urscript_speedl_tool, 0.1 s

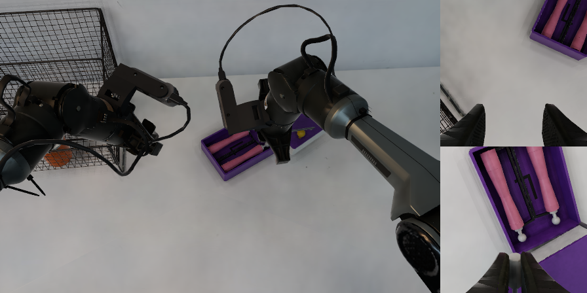R 80 648 395, -10 97 23, -18 -24 95, 9. L -131 592 362, 27 89 37, 83 -2 -56, 36. Camera 783, 0 87 49, 100 0 0

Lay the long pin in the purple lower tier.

speedl(in_tool([0.122, 0.058, 0.167, 0.13, 0.03, -0.67]), a=5) # right
rq_move(255) # right
speedl(in_tool([0.003, -0.003, -0.009, 0.00, 0.00, 0.00]), a=5) # left
rq_move(166) # left
